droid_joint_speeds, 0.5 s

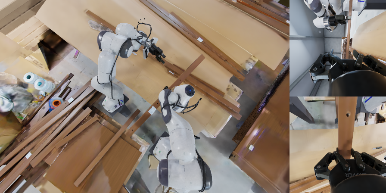R joints 18 -24 23 -156 36 139 16, 296 -26 551, 0 30 -96, 6 95 30, 50. L joints 14 27 1 -118 -74 74 56, 497 175 606, -15 -99 8, 1 -8 -100, 81. Camera -43 -77 1602, 19 16 -97, 66 -75 0

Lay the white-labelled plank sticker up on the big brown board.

[0.08, -0.18, 0.34, -0.08, -0.05, -0.14, 0.38, 0.89, 0.04, -0.08, 0.05, -0.02, 0.09, 0.00, -0.02, 0.07]
